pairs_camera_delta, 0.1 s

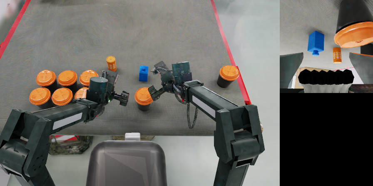R 81 -36 869, -45 -10 89, -79 50 -34, 87. L -106 -13 853, 29 -28 92, -93 -33 19, 87. Camera 842, 2 -55 -84

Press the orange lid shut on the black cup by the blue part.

R: position x=+1 y=+2 z=+3 rotation rx=-1.3 ry=+0.2 rz=-0.9 grip=+1 | L: position x=+54 y=-10 z=+12 rotation rx=-7.4 ry=+4.8 rz=+13.2 grip=+1
